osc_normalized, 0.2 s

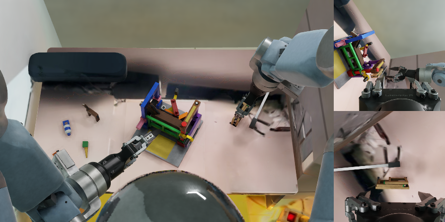R 541 -287 80, 10 12 -99, -76 65 0, 102. L 392 -4 270, 59 -70 -40, 9 -44 90, 47. Camera 5 8 1215, 43 -5 -90, -11 -99 0

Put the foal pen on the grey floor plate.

[0.009, -0.004, -0.004, 0.019, -0.014, -0.001, -0.98, 0.000, 0.000, 0.000, 0.000, 0.000, 0.000, 0.07]
